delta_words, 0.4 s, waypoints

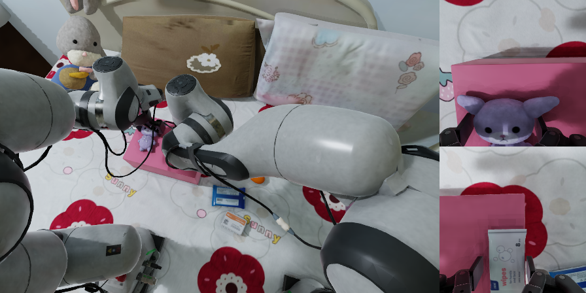R -88 731 314, 0 100 0, 96 0 -29, 58. L -269 741 384, 0 100 0, 96 0 -28, 78. Camera 867, 0 92 40, 100 0 0

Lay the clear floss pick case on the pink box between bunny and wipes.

R right 13 up 37 near 23 tipnear 2 ccw 6 tipright 1 open 1 L left 17 up 61 away 2 tipaway 0 open 1
